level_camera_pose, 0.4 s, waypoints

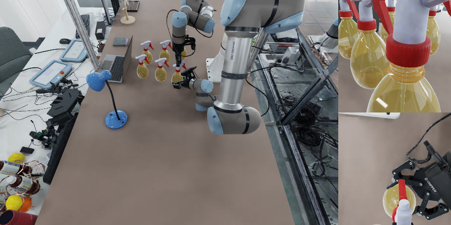R 49 823 969, 0 100 0, 7 0 -100, 17. L 48 977 972, -57 49 66, 76 0 65, 83. Camera 1009, -1 82 58, 100 1 0
R512706492500600500507500400017 L512744493443549566576500565083

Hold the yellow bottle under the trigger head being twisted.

R512708493500600501507501400000 L512744493443549566576500565060
